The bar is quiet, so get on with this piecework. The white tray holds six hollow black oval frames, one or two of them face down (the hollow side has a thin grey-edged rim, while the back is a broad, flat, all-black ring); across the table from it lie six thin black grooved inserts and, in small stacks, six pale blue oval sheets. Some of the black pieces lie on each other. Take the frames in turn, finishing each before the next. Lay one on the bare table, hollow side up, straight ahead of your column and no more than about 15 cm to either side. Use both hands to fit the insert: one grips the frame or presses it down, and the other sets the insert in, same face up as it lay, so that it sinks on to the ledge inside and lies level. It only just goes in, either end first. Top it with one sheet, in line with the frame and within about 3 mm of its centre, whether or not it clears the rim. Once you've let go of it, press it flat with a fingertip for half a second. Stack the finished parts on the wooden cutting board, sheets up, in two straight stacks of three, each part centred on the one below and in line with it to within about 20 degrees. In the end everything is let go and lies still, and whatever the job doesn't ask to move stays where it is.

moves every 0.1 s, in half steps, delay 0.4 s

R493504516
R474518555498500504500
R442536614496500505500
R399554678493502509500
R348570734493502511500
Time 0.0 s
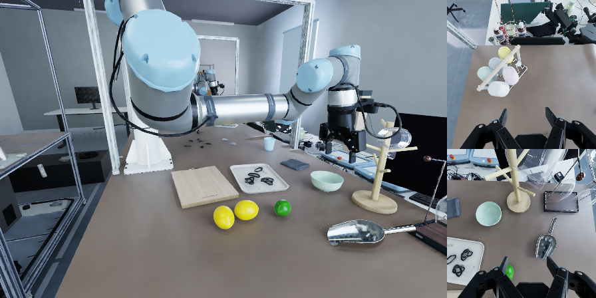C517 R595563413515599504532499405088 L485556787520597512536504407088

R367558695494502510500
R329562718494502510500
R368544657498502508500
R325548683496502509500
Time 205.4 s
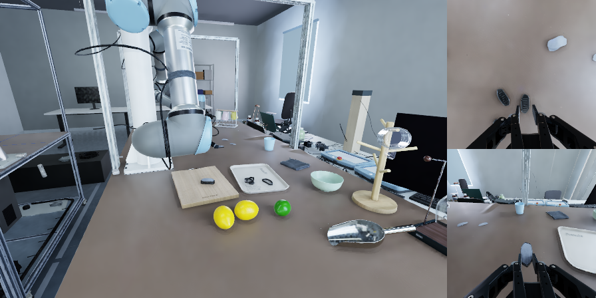C517 R491595559573557537544501410028 L457610667500600500569500427034

hold
R498506497
R493512481498504501490
R483522456498508504490
R474536425497514507490
R466544395496520509490
R460550366495526512490
R456552340495530512490
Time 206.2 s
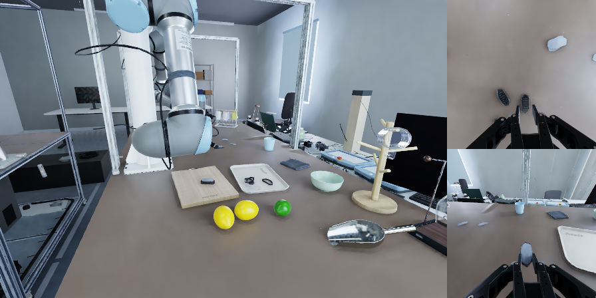C517 R491596557573558536544501410028 L457610667500600500569500427034

R455548318496534509490
R457540302497536507490
R461530293497538502490
R468516289497538499490
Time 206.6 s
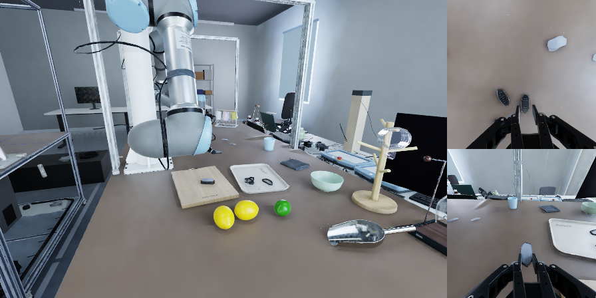C517 R487601547573561530537501407028 L457610667500600500569500427034

R475502294499536494490
R483490303500532493490
R491480317501528490490
R496472337503524489490
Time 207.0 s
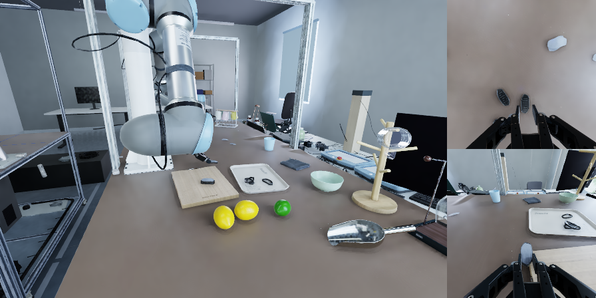C517 R481608521575564516521500402028 L457610667500600500569500427034

R502468362503520489490
R504470389503516489490
R504474421502510492490
R504482449501506495490
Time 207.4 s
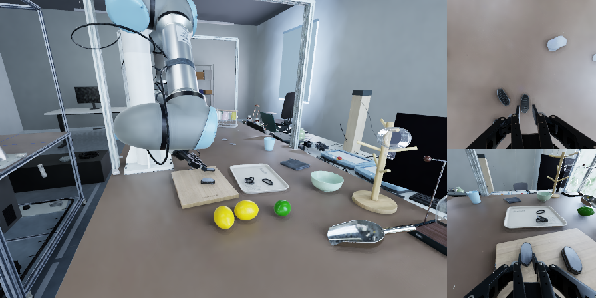C517 R479607500578562507509499400028 L457610667500600500569500427034

R503488470
R502492485
R500494493
R501496497
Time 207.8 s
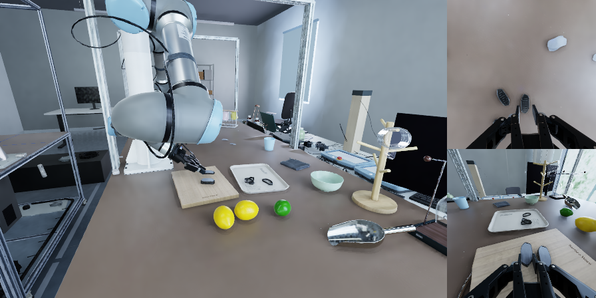C517 R479604485581558502502500400028 L457610667500600500569500427034

hold
hold
hold
hold
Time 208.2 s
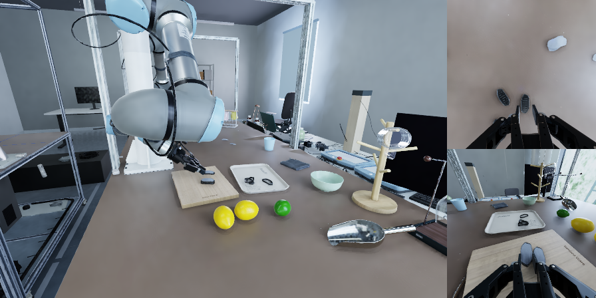C517 R480603483582558501501500400028 L457610667500600500569500427034

hold
R501502490
R501504478
R501504467500502500490
R501506458
R502506452
R501506451
R502504460500502500490
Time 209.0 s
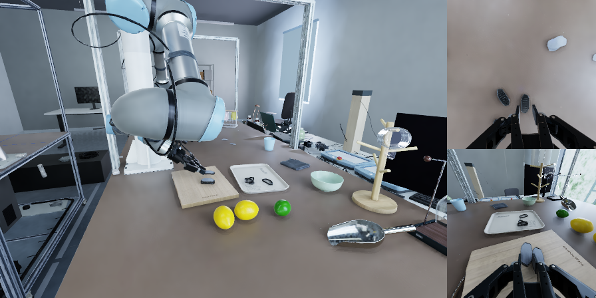C517 R480603481582558501501500400028 L457610667500600500569500427034

R500510472
R500516484
R499518491
R500522493
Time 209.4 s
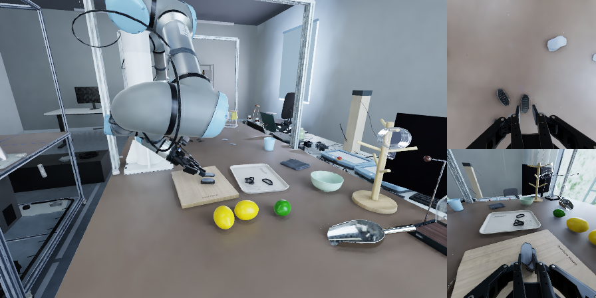C517 R480604476582557501501500400028 L457610667500600500569500427034

R500518496
R501514497
R500510500
R500506500
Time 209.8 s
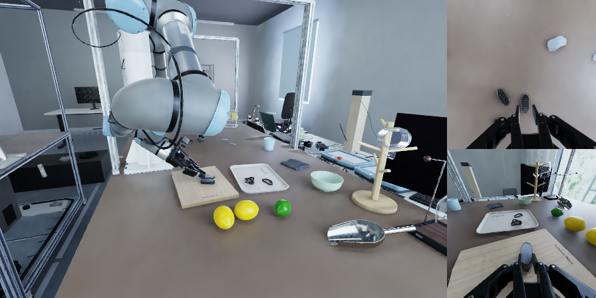C517 R480605474582558500500500400028 L457610667500600500569500427034

R500504500500502500514
R500502500500502500514
R502502499500502500514
R502502499500500500514
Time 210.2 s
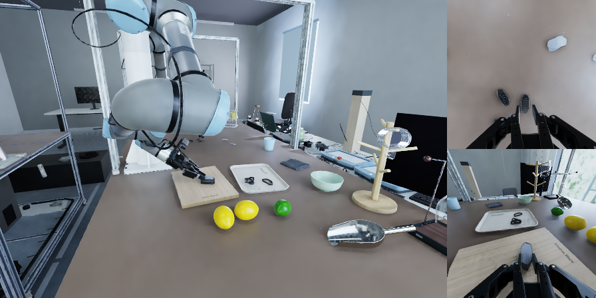C517 R480606474582558500500500400028 L457610667500600500569500427034

R502492499500500500508
R500482500
R502478499500500516500
R503476501501500532500
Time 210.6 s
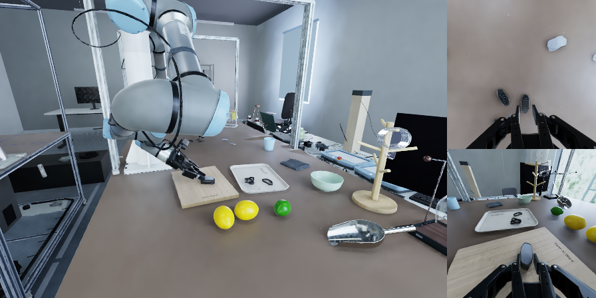C517 R480607474582558500500500400042 L457610667500600500569500427034

R503478501500500547500
R504478502500498556500
R504478502501498560500
R502476503503498563500
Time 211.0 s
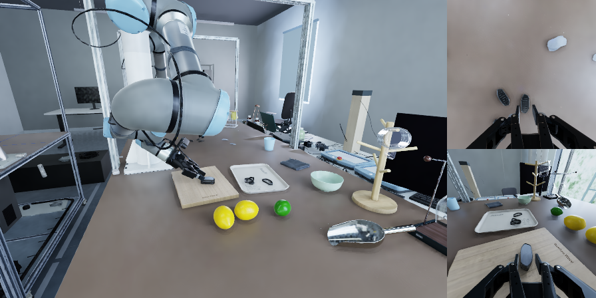C517 R480606474581559500499500400042 L457610667500600500569500427034

R502476503503498563500
R500476504502498566500
R500476504502498566500
R500474504502496566500
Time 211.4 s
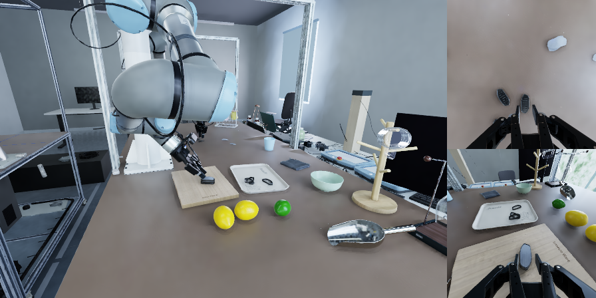C517 R481604473566575499499500400042 L457610667500600500569500427034

R500474504504496565500
R500474504504498565500
R500474504503498563500
R502474503501498564500
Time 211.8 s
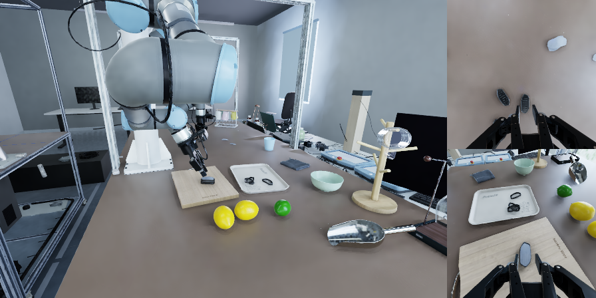C517 R481602473544590499498500400042 L457610667500600500569500427034

R500480504502498550500
R500484504502498534500
R500488504502498520500
R499494503501500509500
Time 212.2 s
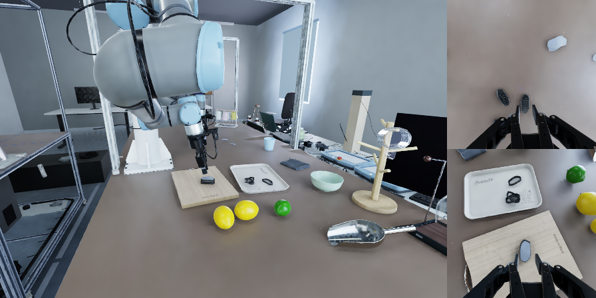C517 R482599473518598500499500400042 L457610667500600500569500427034

R499496503
hold
hold
hold
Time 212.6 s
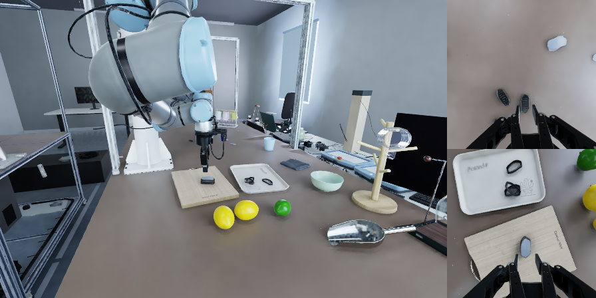C517 R482597474501600500499500400042 L457610667500600500569500427034

hold
hold
R513508502502504499500
R549528508499520498500
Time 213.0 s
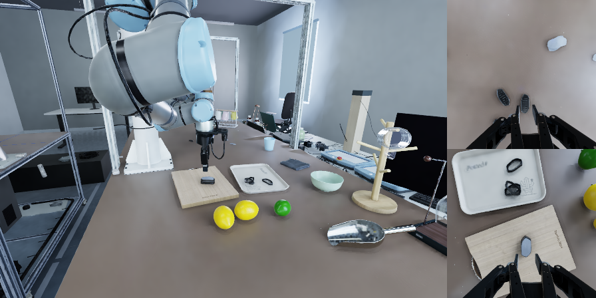C517 R482597474500600500499500400042 L457610667500600500569500427034

R603554518499544498500
R669576530496570498500
R734582542496594498500
R700564535497580499500
R738548540500590500500
R762526542502596499500
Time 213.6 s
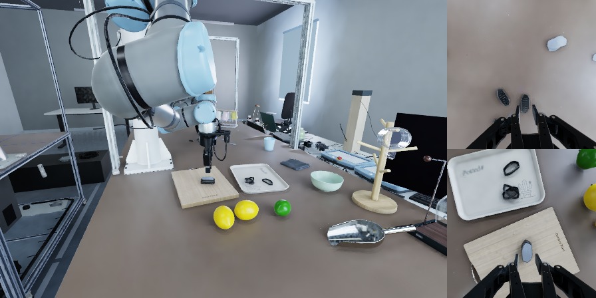C517 R487600475500600500492500400042 L457610667500600500569500427034

R713512534502576499500
R728494532503580501500
R714478527504574502500
R682474520504562502500
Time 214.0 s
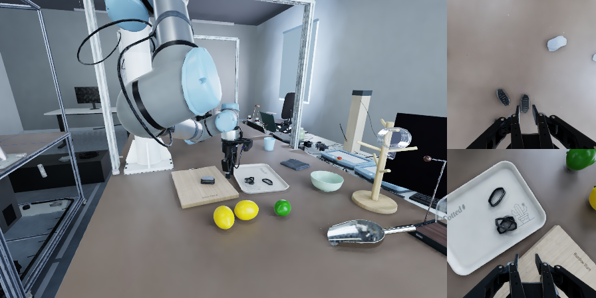C517 R513608480501600498457499410042 L457610667500600500569500427034

R631478513503544501500
R582484505503528501500
R543490502502514499500
R521496499500508500500
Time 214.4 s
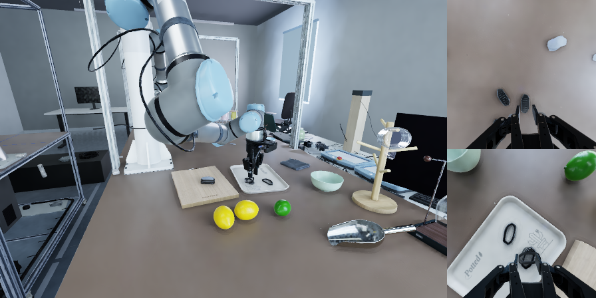C517 R540609484500600499430500429042 L457610667500600500569500427034

R511498498
R504500500
hold
hold
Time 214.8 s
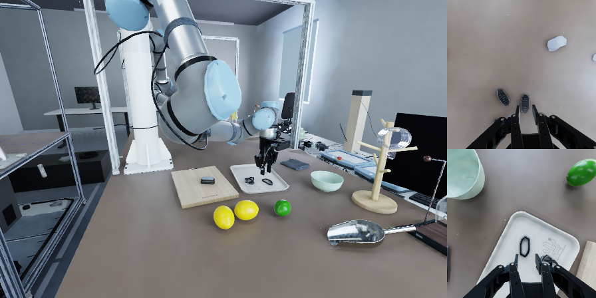C517 R552606485500600500420500440042 L457610667500600500569500427034

hold
hold
hold
R501512497
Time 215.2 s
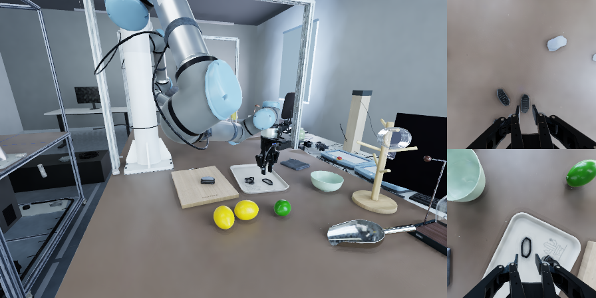C517 R553606485500600500419500441042 L457610667500600500569500427034

R501524495
R505534492500498500500
R504542491
R505546492502496499500
R505548492
R503538493
R502530496
R499524498
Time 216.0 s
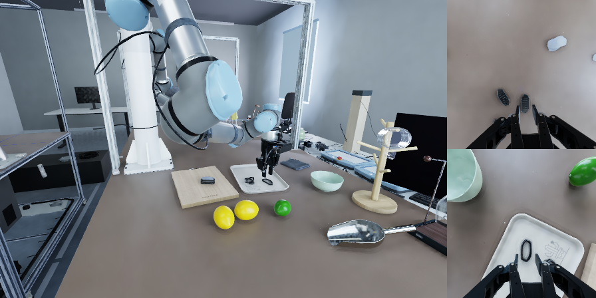C517 R554610484500600500420500441042 L457610667500600500569500427034

R500516500
R498512501
R499508503
R499506503
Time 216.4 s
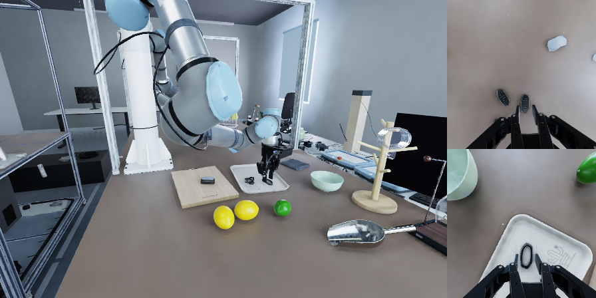C517 R554614483500600500420500440042 L457610667500600500569500427034

R499504503500500500460
R498502501500500500460
R498502501500500500460
hold
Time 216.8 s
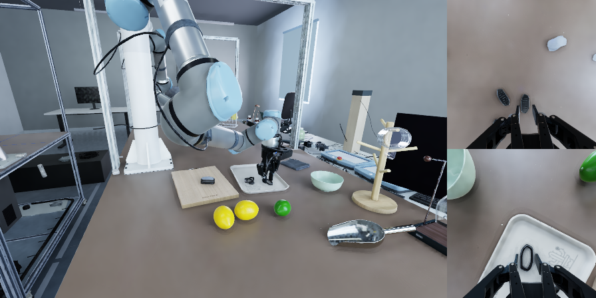C517 R554616483500600501420501440042 L457610667500600500569500427034

R498500501500500500469
R498500501500500500469
R500492500498500501469
R500482500
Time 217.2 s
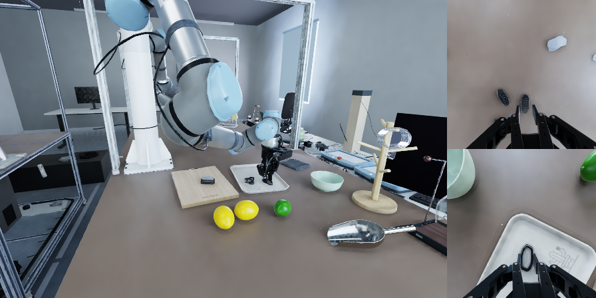C517 R554616483500600501420501440031 L457610667500600500569500427034

R497472502
R496460505
R497452507
R497450507
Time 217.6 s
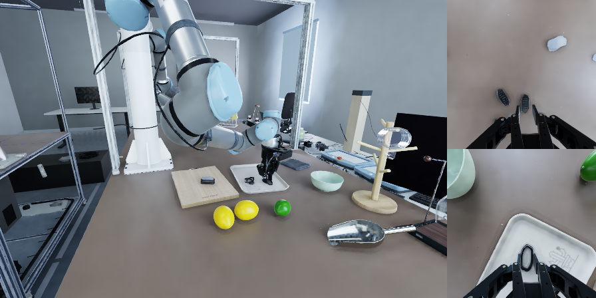C517 R554616483500600500420500440031 L457610667500600500569500427034

R495448508
R495448508
R494454506
R494454506
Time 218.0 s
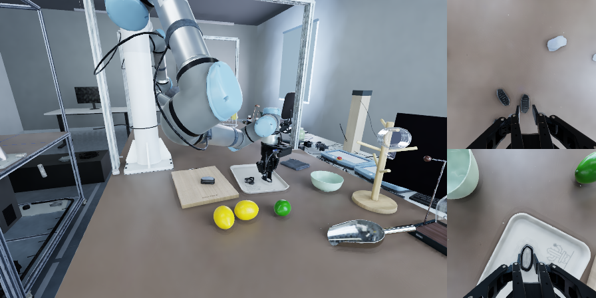C517 R553612484500600500420500440031 L457610667500600500569500427034

R494454506
R495452508
R495450508
R495448508
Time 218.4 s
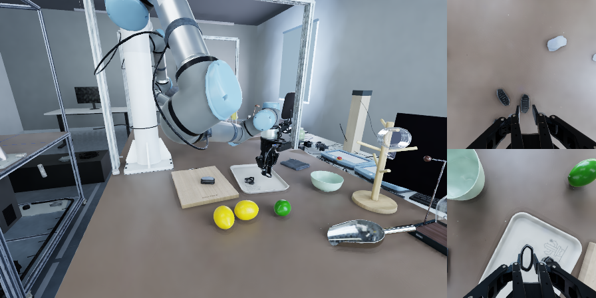C517 R553607485500600500420500440031 L457610667500600500569500427034

R495448508
R494452506
R498464504
R498476501
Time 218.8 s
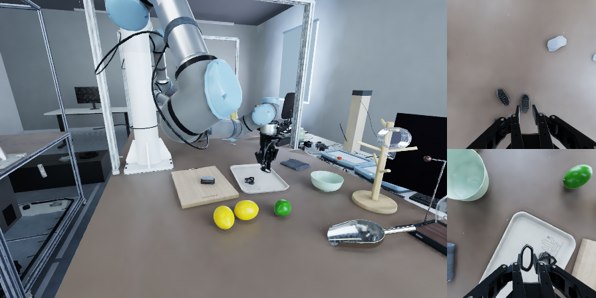C517 R552602486500600500420500440031 L457610667500600500569500427034

R500486500
R502490499
R502494499
R502494499
